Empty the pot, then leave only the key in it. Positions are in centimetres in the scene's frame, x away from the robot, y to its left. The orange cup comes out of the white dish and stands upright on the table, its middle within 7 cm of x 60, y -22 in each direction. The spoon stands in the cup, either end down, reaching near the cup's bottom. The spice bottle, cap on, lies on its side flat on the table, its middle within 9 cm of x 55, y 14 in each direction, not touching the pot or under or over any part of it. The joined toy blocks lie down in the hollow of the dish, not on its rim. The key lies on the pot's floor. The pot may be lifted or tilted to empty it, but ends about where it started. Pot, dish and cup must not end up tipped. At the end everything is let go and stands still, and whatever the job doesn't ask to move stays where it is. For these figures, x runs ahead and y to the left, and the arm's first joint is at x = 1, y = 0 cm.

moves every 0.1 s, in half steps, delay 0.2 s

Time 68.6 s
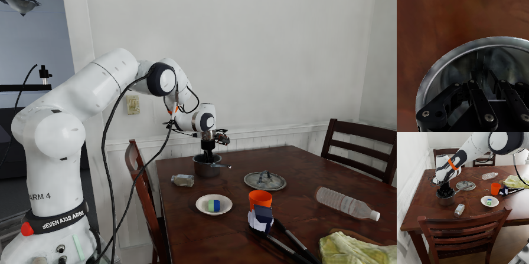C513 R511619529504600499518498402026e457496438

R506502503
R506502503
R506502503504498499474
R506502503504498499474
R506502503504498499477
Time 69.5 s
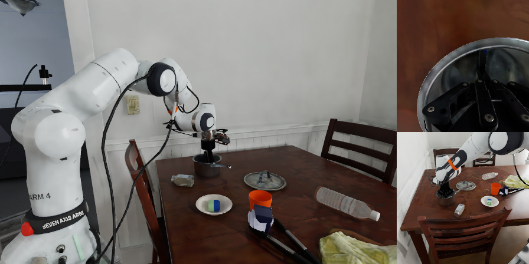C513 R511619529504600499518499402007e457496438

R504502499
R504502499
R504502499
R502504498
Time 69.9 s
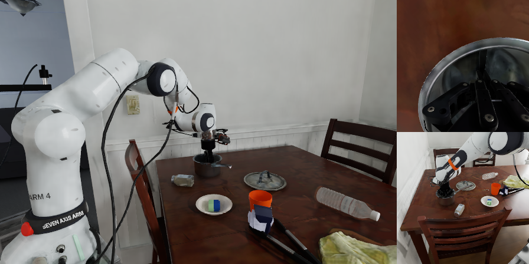C513 R512619530504600500518499402006e457496438

R502502498
R502502498
R502502498
R502502498
R502502498
R503504496
R501504496
R499504496
R499504494
R499504494
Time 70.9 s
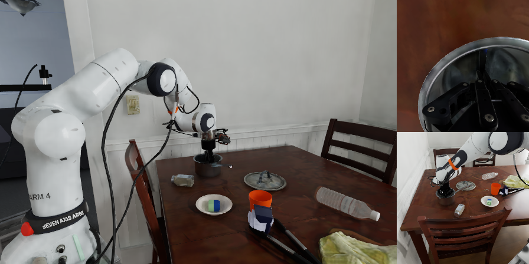C513 R512619530505600501519500402006e458496437

R499500494
R499494494
R499480492
R499468490
R499442490
R500416488
R499388482
R496370473496500499493
R499364451493504495493
R502366434491508491493
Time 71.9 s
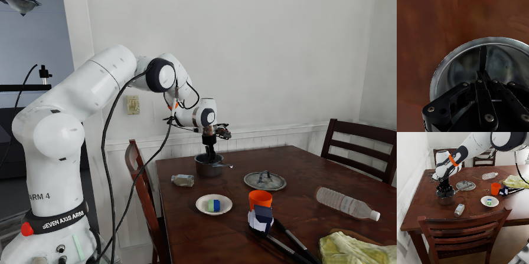C513 R514610532506600504519502402006e457492436

R510382402489514480493
R520396376484522473493
R521420366484524469493
R519438371486524470493
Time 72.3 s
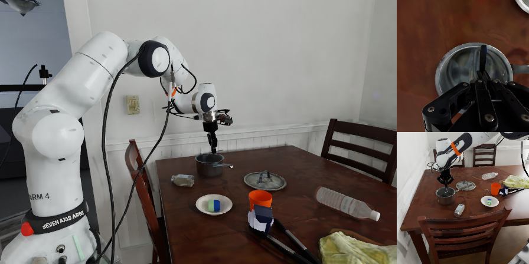C513 R519592527513599503516501401006e453480430

R515452379490524470493
R503466409493518479493
R505472412495518479493
R511472409495518477493
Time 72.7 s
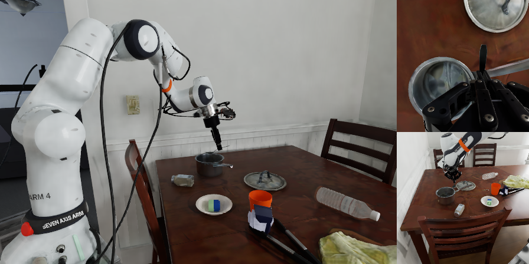C513 R525584511528596495506493400007e448470425

R521472398494522473493
R510474417497518479493
R510476417497518477493
R515476411497518475493
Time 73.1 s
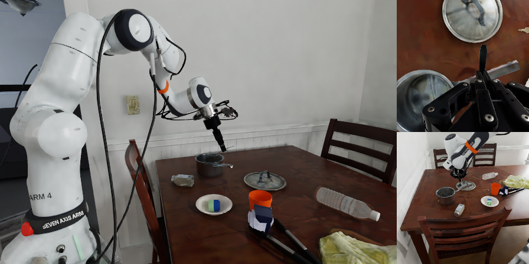C513 R530582499539591489497489401007e444465421

R520476402496520473493
R512480419499518480493
R514478417499518480493
R517476413497518475493
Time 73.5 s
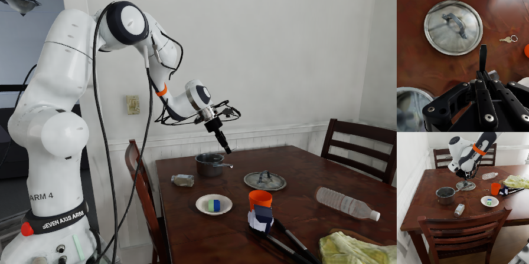C513 R534582488549586484489487401007e442462419

R524476404498520471493
R513478423499516478493
R515478421499518478493
R518476418499518476493
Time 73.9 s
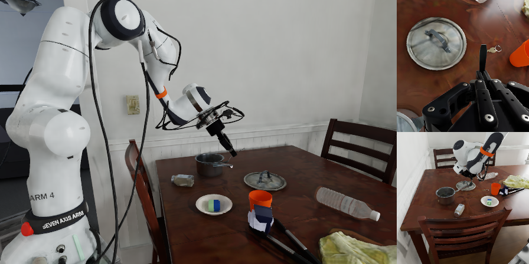C513 R539581477557579478481486403007e440461417

R526474407498520471493
R517474422499518478493
R518474420499520478493
R521470414498520473493
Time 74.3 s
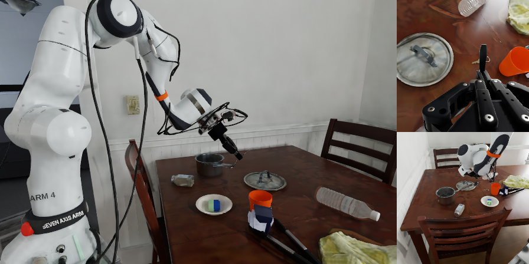C513 R543581468563573474475487404007e440460417

R526468403496522469493
R518470420497520475493
R520470418497520475493
R522466414496520471493
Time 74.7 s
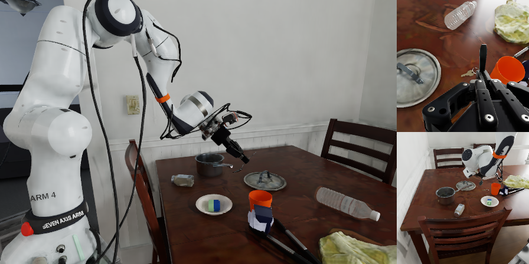C513 R548580456569564467467489406007e440459416

R530466403495522467493
R521470422496518473493
R524474421498518473493
R528474417496520469493
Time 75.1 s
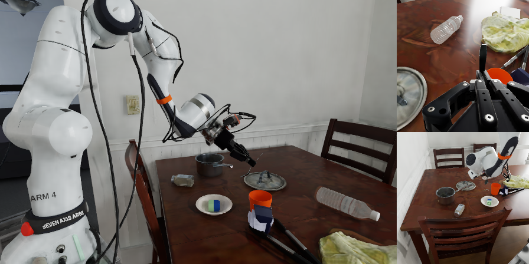C513 R552579446573557462460490409007e440459416

R534476408495522467493
R536488406495522465493
R536498408495522465493
R527520427496518469493
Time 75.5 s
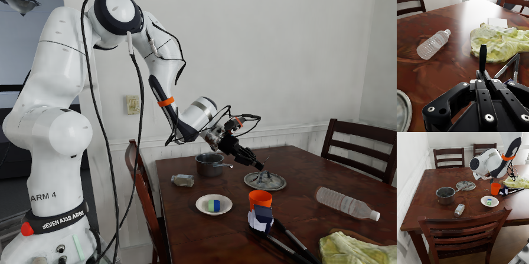C513 R556578435576547455452493412007e441460416

R518536448496514473494
R508550473497510479494
R503550490498506484494
R508532503500504486494
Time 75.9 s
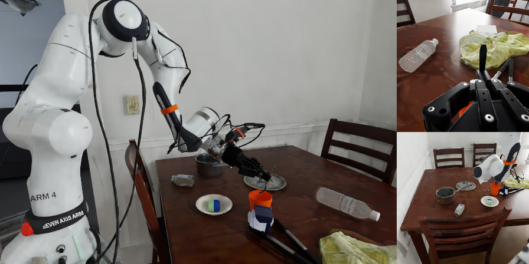C513 R558586423576539448445497416006e445466421

R509522509500504486494
R508514511500504486494
R509508509500504488494
R509504507500504488494
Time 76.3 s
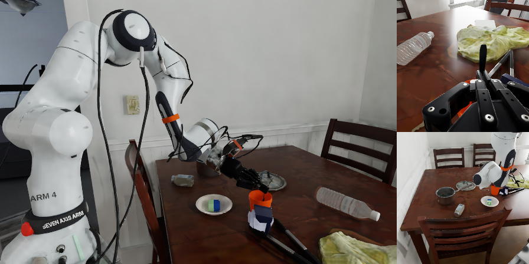C513 R557594423576538448445497417006e447471426

R507498505500504488494
R508496503500504488494
R508494503500504488494
R508494503500504488494
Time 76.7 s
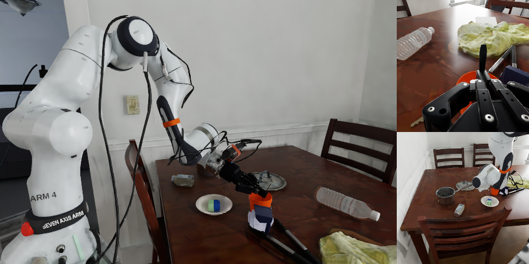C513 R556599424577538448445497417006e448474429

R508492503500504488494
R508490503500504488494
R508488503500504488494
R508488501499504490494
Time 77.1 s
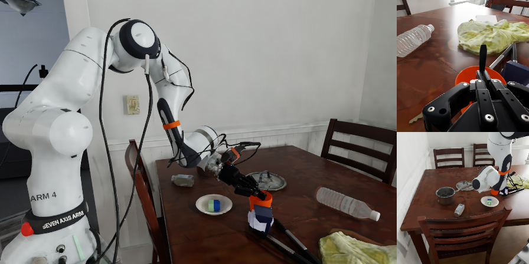C513 R556600425577537448445497417006e449475430

R506488499501504490494
R506488499501504490494
R506488499501504490494
R506486499499504490494
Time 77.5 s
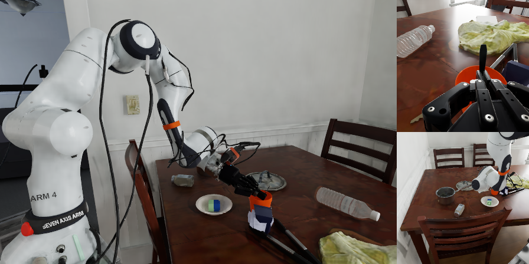C513 R556600425577537448445498417006e449476430

R507486497499504492494
R507486497499504492494
R507486497499504492494
R507486497499504492494
R507486497499504492494
R506488499501504492494
R506490501501502492494
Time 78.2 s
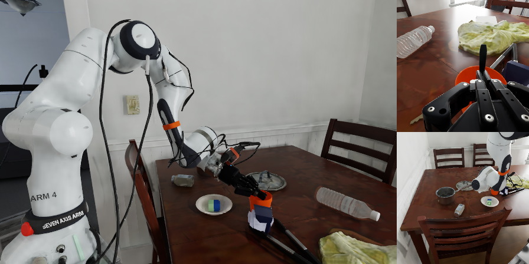C513 R556600425577536448445498417006e449476430

R504490503
R504490503
R504490503
R504490503
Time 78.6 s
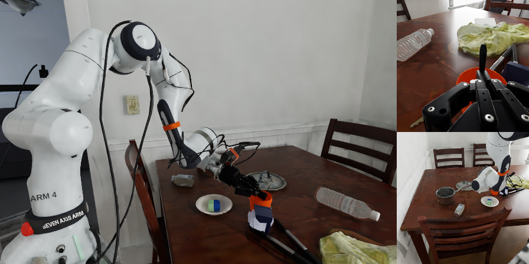C513 R556600425577534447444499417006e449476431

R504490503
R504490503
R504492503
R502494500
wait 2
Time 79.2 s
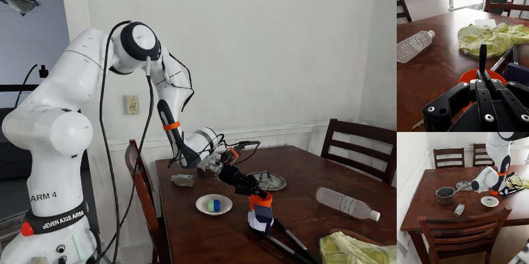C513 R557599425578534447444500417006e449476431

hold
R500498498500500500527
R500498500500500500527
R500498500500500500526
R500498500500500500517
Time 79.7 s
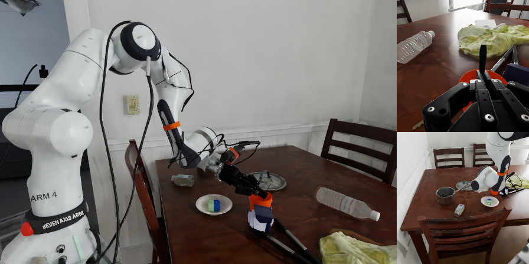C513 R557599425578533447444500417011e449476431

R500498500500500500508
hold
hold
hold
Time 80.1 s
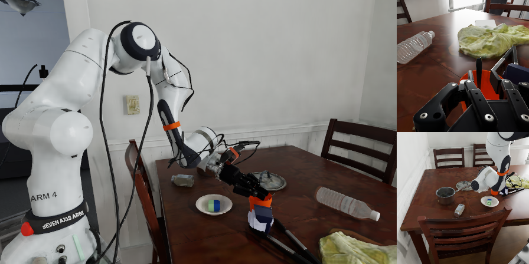C513 R557599425578533447444500417033e449476431

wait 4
R494494501
R489490505
R478478513502502502500
R469468520
R462456525507508507500
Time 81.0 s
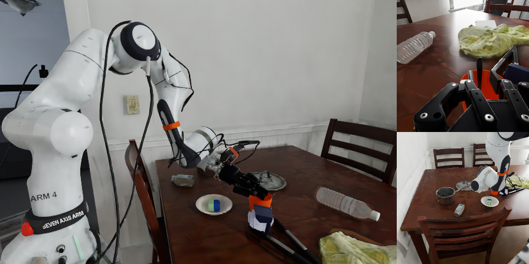C513 R557599426578533447444500417033e448476431

R456450526510514512500
R464446525518520517500
R476446523525524522500
R491448523531528525500
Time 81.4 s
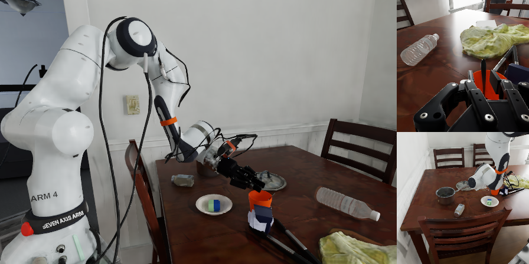C513 R554593431577535446442504419033e446473429

R504454525534530527500
R516464531538530528500
R523472538540528528500
R524488542540528528500
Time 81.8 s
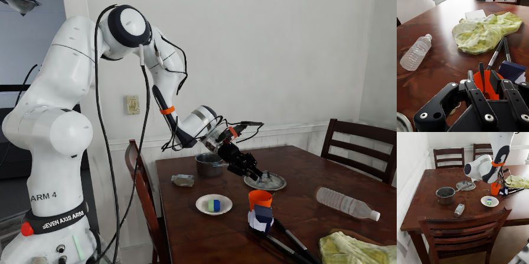C513 R553585434565549441430509430033e444466423

R526498546540526528500
R528518546541526526500
R528532546543526526500
R528552544541526524500
